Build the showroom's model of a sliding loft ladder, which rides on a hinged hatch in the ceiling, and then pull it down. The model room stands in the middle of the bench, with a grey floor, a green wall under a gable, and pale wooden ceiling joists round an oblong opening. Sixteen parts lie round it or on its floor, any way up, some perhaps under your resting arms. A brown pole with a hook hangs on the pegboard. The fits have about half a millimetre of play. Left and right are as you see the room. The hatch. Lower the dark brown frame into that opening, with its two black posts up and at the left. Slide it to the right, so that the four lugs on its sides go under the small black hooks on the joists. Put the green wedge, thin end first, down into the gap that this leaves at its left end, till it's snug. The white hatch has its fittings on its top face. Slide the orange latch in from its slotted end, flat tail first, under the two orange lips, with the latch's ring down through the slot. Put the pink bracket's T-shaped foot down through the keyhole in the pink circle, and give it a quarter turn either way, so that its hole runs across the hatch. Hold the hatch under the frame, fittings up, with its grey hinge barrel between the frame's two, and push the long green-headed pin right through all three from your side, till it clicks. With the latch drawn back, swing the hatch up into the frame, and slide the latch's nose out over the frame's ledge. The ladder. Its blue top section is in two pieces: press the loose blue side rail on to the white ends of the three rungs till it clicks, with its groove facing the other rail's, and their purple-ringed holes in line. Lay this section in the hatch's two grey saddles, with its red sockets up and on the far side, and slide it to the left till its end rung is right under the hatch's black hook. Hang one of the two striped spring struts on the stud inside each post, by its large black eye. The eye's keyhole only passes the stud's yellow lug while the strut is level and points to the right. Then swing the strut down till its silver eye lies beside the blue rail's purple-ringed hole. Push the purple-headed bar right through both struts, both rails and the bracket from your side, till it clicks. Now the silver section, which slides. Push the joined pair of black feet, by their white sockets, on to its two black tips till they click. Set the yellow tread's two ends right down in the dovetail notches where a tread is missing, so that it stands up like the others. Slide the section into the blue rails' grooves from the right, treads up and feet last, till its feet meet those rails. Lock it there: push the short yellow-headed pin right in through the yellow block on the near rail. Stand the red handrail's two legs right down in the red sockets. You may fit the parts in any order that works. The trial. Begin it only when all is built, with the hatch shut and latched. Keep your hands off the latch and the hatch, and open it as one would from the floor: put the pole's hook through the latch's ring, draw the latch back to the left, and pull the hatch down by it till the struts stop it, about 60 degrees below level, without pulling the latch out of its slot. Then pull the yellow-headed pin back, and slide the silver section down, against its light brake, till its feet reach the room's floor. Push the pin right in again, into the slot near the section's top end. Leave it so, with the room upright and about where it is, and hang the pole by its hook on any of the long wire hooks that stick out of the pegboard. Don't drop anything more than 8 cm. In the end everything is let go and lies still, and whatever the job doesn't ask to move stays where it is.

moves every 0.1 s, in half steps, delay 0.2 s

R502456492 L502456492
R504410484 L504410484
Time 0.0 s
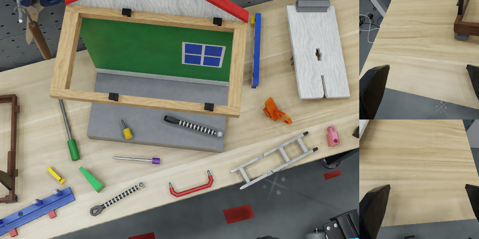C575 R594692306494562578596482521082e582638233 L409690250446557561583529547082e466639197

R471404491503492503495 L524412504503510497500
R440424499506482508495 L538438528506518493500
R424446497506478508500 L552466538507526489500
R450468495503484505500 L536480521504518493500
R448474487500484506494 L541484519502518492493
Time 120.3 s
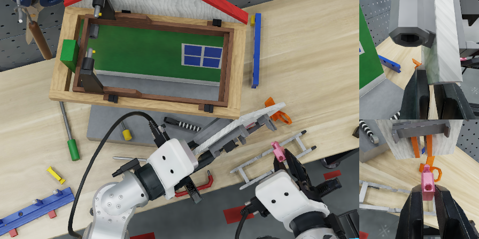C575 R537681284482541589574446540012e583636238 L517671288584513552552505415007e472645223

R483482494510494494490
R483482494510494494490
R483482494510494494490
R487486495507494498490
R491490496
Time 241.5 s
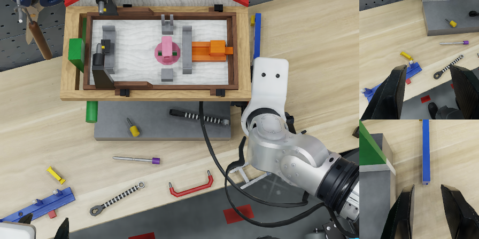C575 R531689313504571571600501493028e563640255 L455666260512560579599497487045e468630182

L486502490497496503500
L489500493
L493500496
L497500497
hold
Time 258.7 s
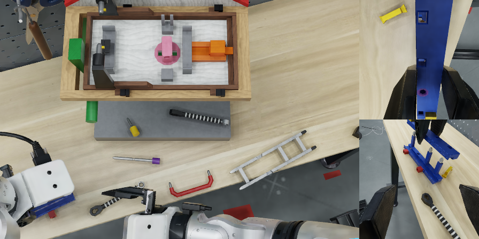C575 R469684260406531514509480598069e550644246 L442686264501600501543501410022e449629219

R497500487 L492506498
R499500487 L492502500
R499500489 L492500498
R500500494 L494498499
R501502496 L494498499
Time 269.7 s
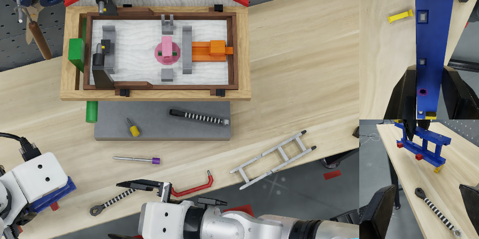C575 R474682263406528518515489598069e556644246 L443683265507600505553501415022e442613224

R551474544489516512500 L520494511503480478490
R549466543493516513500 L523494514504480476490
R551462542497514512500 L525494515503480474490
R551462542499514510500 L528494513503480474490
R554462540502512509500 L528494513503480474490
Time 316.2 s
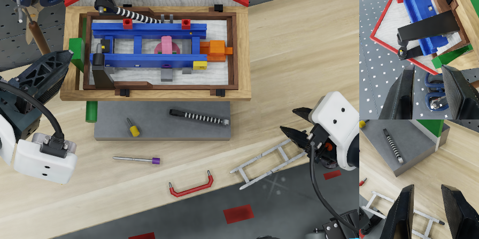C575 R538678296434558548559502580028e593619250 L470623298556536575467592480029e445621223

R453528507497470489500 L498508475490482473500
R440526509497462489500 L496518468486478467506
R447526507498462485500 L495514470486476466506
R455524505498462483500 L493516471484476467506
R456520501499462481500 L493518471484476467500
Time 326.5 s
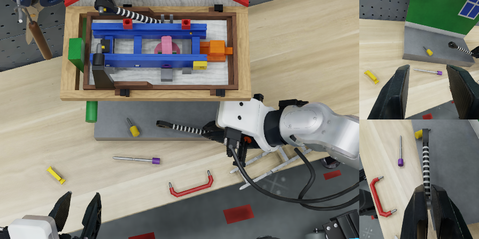C575 R508683293421561510517505598007e574629263 L467666268519538590595470492038e463628184

L489508493496496501500e435450537
L487508493496494501500
L487508493496496501500
L487504495
L490502498
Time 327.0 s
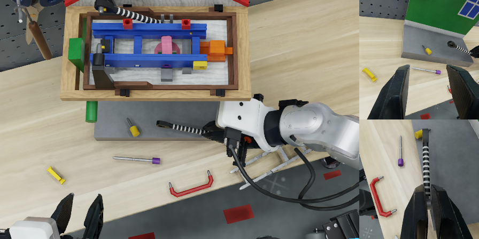C575 R508683293421561510517505598007e574629263 L467667267518539590595468494038e453621188

L494500500
hold
hold
hold
hold
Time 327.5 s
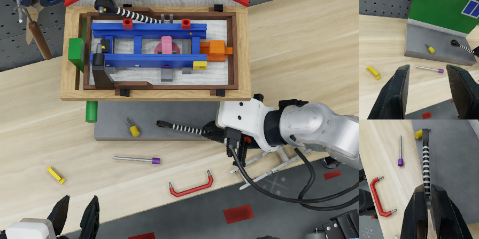C575 R508683293421561510517505598007e574629263 L466667267518540590595469495038e452620189

hold
R482494481495500513494 L514498510507494489500
R466490464492500525494 L528498520512488476500
R456484456489502534494 L537498526517484467492
R457478460491504537494 L537502524515486465492
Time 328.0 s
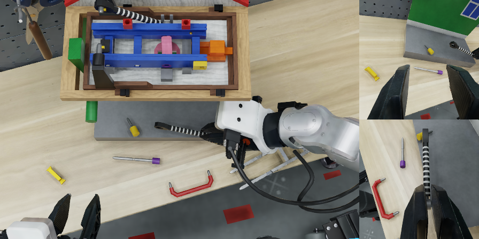C575 R507683291419558509517508598007e574630262 L467667268517537591594466496038e453622189

R461474465493508537494 L538502522515486465491
R464470470493510537494 L538502520515484465495
R470468474493512535494 L540502521513484464500
R473468477493512535494 L541504519511484464500
R485478486495508521494 L541506519509484465500
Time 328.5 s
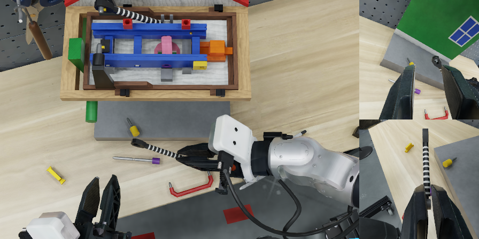C575 R497678281406532511519521596007e572636255 L476667274511520597580440503027e463633191

R493490494498504510494 L538506514508486469500
R499498496 L534504511506490475500
R498498493 L531504508503492480500
R498500491 L527504507502494484500
R496500491 L526504504502496486500
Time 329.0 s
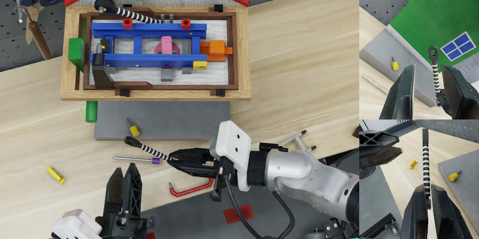C575 R495675281404523515521524595007e571638252 L482668278502513599565424509027e472640193

R496500493 L526504504502496486500
R498500493 L528502505502496484500
R499500496 L527500507504496484500
L524498504502500490500
L518496503
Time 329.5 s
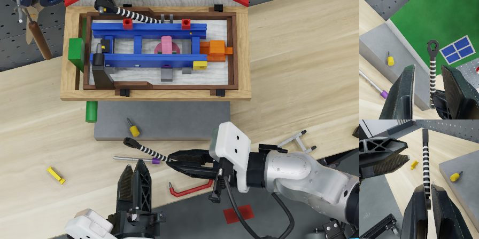C575 R495675280404523515521525595007e571638252 L484670279498513599557419512027e476642194

L516494502
L514494502
L516494502
L516494502
L512494501
L508496502
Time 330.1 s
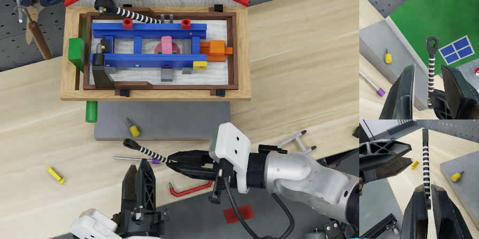C575 R495675280404523515520525595007e571638252 L486670279498513599555418512027e478642194

L506496501
hold
hold
hold
hold
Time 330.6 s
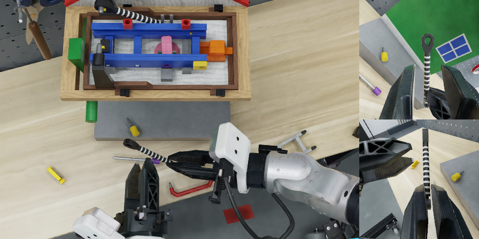C575 R495675280404523515520525595007e571638252 L487669279499512599555417511027e478642194

L499502510502500499500
L499504520505500497500
L500506516
L495510513500500500494
L494508515500500500494
L496506517
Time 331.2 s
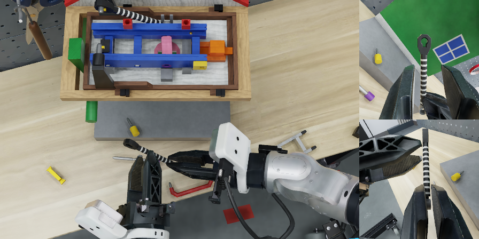C575 R495675280404523515520525595007e571638252 L487669282500510600555417508024e478643197

L496508516
L494506515
L494506517
L493506513
L494508509
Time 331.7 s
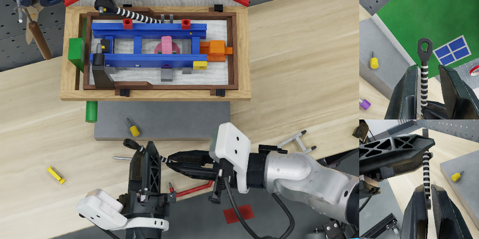C575 R495675280404523515520525595007e571638252 L488669286501509600555417507021e478644200

L493506502
L493504502
L494504500
L494504500
L496502501
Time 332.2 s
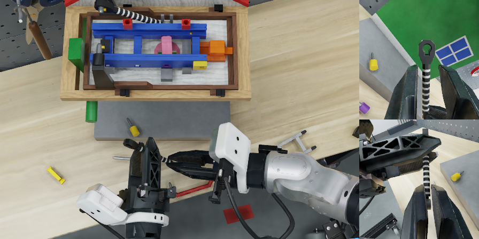C575 R495675280404523515520525595007e571638252 L487670287501509600555417507021e478645201

hold
hold
hold
L498500500500498500479
L500500500500500500479
L500500500500500500492
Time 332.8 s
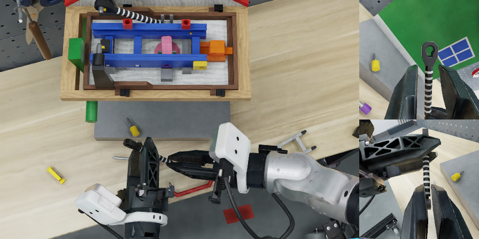C575 R495675280404523515520525595007e571638252 L487670287500510600554417508015e478645201

L500500500500500500495
L500500500500500500495
L500500500500500500495
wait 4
R500500500500500500514
R500500500500500500510
R500500500500500500506
hold
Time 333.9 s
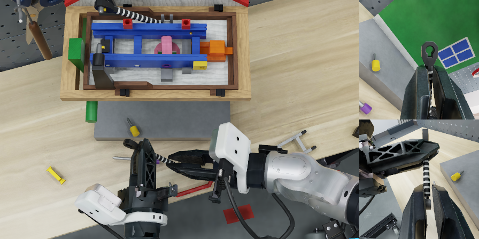C575 R495675280404523515520525595012e571638252 L487670287500510600554417508006e478645201

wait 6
R517496496
R534492494
R546488491
R546486491
R555490510499512498500
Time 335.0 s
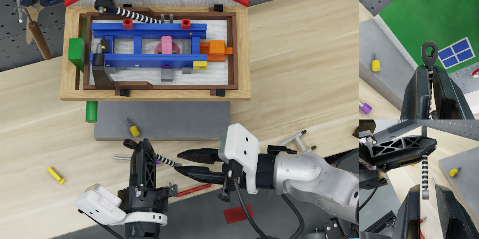C575 R499675279404524514520525595016e574637251 L487670287500510600554416508006e478645201

R565496529498526493500
R554498530500526494500
R552498530500526494508 L499470504502498492495
R561498530498528491508 L496440507504496483495
R565498529499530489505 L499422510505496479495
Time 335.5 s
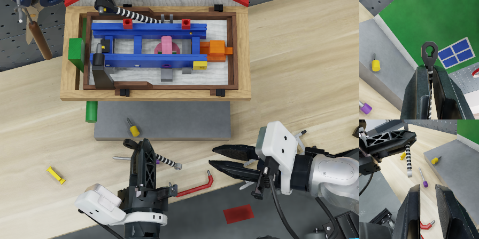C575 R512674282408528526534524591018e584632248 L487670287499510599553416509006e478645200

R563494526499528487509 L499418498503496478495
R568494524499528487509 L499418487503498480495
R569494522500528485505 L498416483505498481495
R568490517500528485510 L501412490507498481495
R570486516500528484510 L502410492507496481495
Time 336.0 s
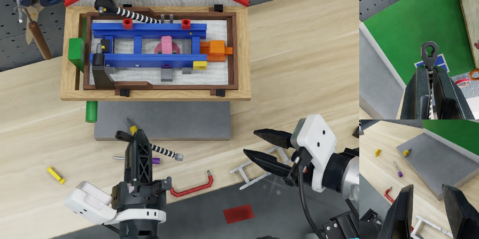C575 R528674287419538545554521581031e591625245 L486653286497508600540409509006e476643197

R571486514498526483505 L503412495508498484495
R566484509499524481500 L502414500510496486495
R567482503499522479500 L502414509512496486495
R564482500499522479500 L501416511513494489495
R557478494498520477500 L502418517514494487495
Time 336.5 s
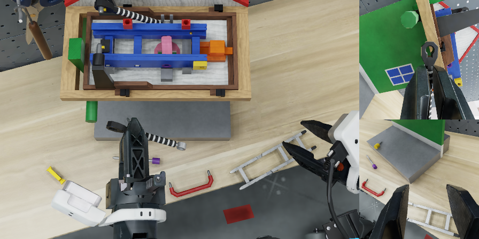C575 R543671289435549557570512570040e597614243 L486635287494503600528404504006e476643198

R552474489496518474500 L502420523514492487495
R548476483496514474500 L503424528514492487495
R528486488498508485500 L501436537510490484495
R511494497500504494500 L502446550506488483495
R506498501 L501458554503488482495
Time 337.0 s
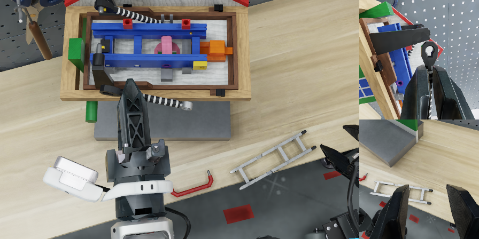C575 R553666286451561562579501562040e600602243 L487617293489492599516401494006e481646211

R508502502 L492490554492488483495
R508502502 L485512550487488486495
R508504500 L484522546486488488495
R508504500 L490520539488490489495
R506504500 L495514528492494492495
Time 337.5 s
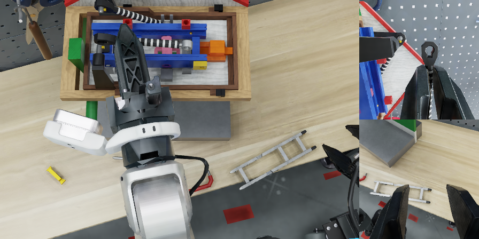C575 R553665286451560563579501561040e600601243 L486612304479495598505400496006e488646226

R504502501 L498514514
L501516504
L506514501
L506512501
L506510501
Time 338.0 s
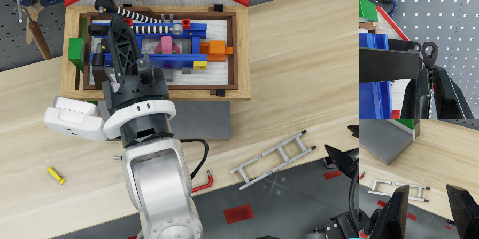C575 R554666286452561563579500561040e600601243 L483616308474502597499400501006e490645229

L508512502
L510508502
L510502502
L508496502
L508496502
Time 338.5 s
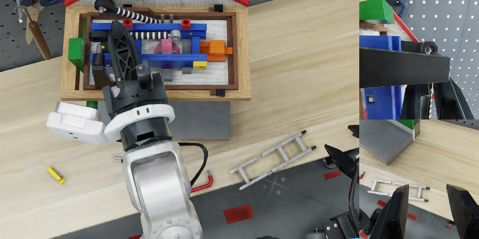C575 R554666286452561563579500561040e600601243 L483620308474502596499400501006e490646226

L508496502
L508496502
L508496500
L504496501
L502496500
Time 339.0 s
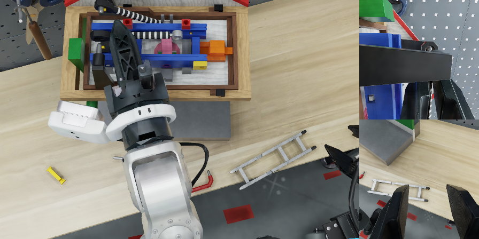C575 R554666286452561563579500561040e600601243 L484620308475501597499400501006e490646226

hold
hold
hold
L500500494498498501495
Re500500500 L500500494e496500499
L499498487498494501495
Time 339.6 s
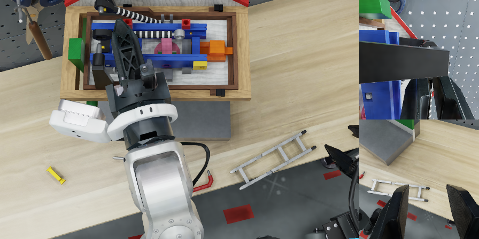C575 R554666286452561563579500561040e600601243 L484619308475501597500400501006e490646227

L499498487498492500495
L499498489498494500495
L500500494
hold
hold
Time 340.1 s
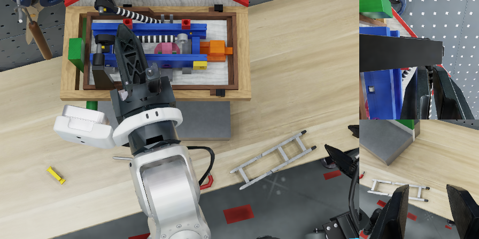C575 R554666286452561563579500561040e600601243 L484619306473503596501400503006e491646226

hold
hold
hold
hold
hold
hold
hold
hold
hold
hold
L498500500
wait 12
L496500499499500498495
L494502499497502497495
L496500499
hold
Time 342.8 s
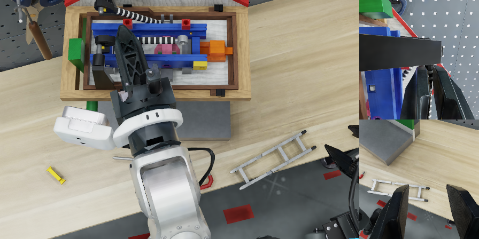C575 R554666286452561563579500561040e600601243 L485619306473503596501400504006e491646226

hold
hold
hold
hold
hold
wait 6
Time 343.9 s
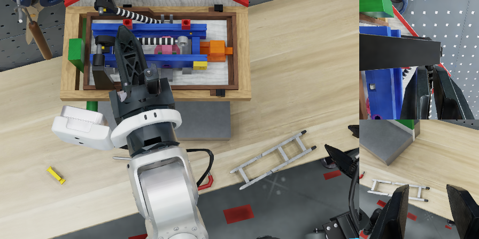C575 R554666286452561563579500561040e600601243 L484619306474505596500400505006e490646226

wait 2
L502500500
L501500496
L501500494
L502500492
L501500494
hold
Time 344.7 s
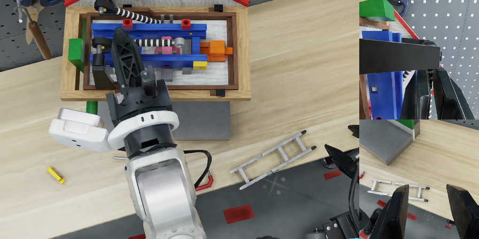C575 R554666286452561563579500561040e600601243 L484619305474505596500400505006e490646226

hold
hold
hold
hold
hold
hold
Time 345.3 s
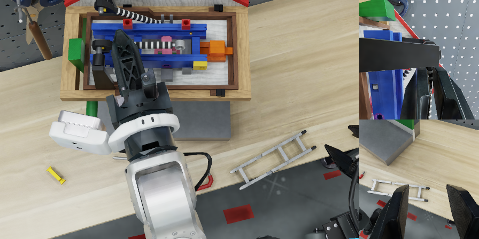C575 R554666286452561563579500561040e600601243 L484619305473505596500400505006e490646225

L501500496
L500500492
L501500488
Re500500500 L500500492e491502496
L500500492501500502495
L501500496
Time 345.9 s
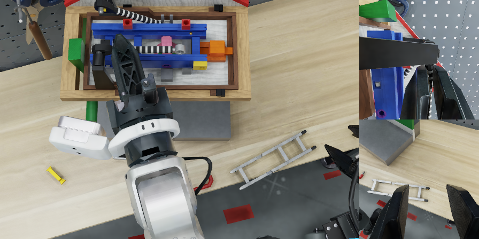C575 R554666286452561563579500561040e600601243 L484619303473504596500400505006e490646224

hold
hold
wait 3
L500502500500500508495
L500504500500500516495
L500504500500500525495
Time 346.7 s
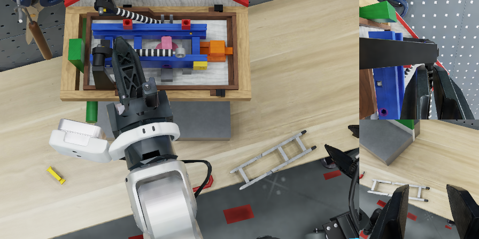C575 R554666286452561563579500561040e600601243 L484619303474504596502400504006e488647224

L500504500501500527495
L498504500501498527495
L500504500502498525495
L498504500501500527495
L500506500501500527495
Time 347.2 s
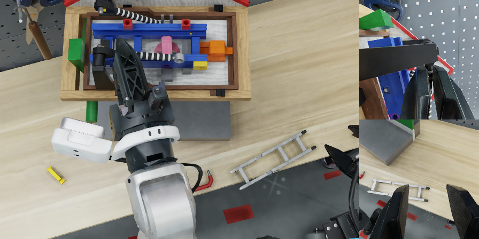C575 R554666286452561563579500561040e600601243 L484620303473498596521402504006e484647222

L498504500501500527495
L496504499500498525495
L496504499499498527495
L494504499501498527495
L496502499501498519495
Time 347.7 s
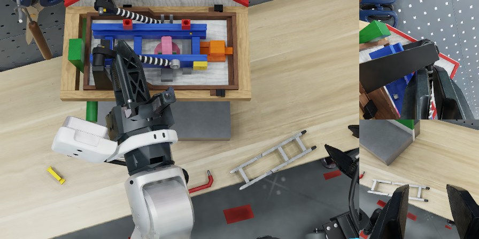C575 R554666286452561563579500561040e600601243 L484621303475494597538408504006e481647221

L496500499502498509495
hold
hold
hold
L498500500502498500514
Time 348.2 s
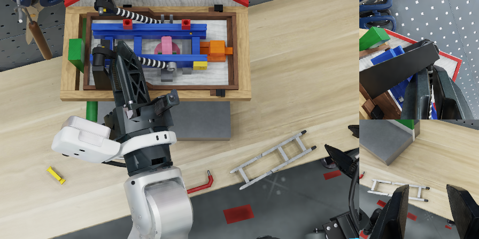C575 R554666286452561563579500561040e600601243 L483622303475491596547412504006e480647220

L498500500502498500509
L496502501500498500505
L494504500
L494502500
L494502500
L494502500
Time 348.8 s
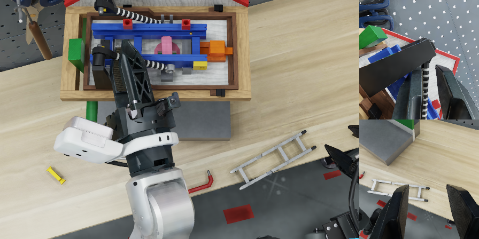C575 R554666286452561563579500561040e600601243 L484621302476490596548412503014e480647220

L494502500
L496502501
L496500501
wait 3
L502500484
L505502470
L507502463
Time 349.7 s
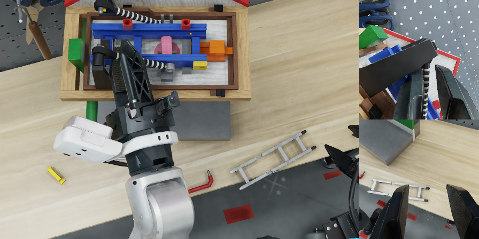C575 R554666286452561563579500561040e600601243 L484622302476490596547412503013e480647219

L509494473
L510492478
L513492481
L515494481503504503500
L519492482503506503500
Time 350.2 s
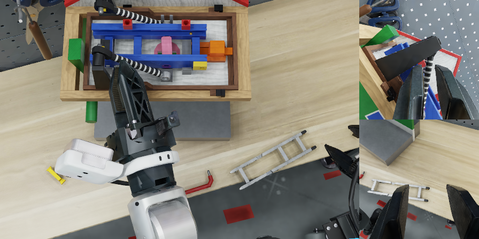C575 R554666286452561563579500561040e600601243 L483623297472492596546411506013e480647214

L521494483503508503500
L521492483503508503500
L522492485503508503500
L521490491503506503500
L519492497503506503500
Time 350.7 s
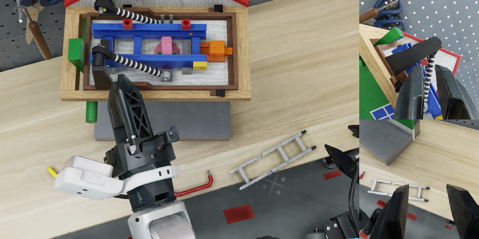C575 R554666286452561563579500561040e600601243 L483624293472492596546411506013e480647211

L519494499503506503500
L519494499501508502500
L519496499501508502500
L515496500501506502500
L508496500
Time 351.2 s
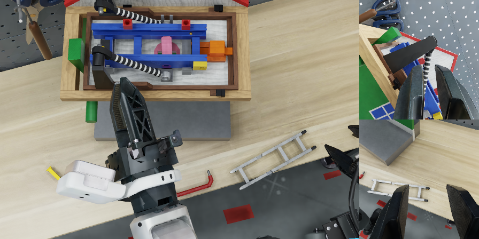C575 R554666286452561563579500561040e600601243 L485623292473491596547412505013e480647211

L504498499
hold
hold
hold
hold
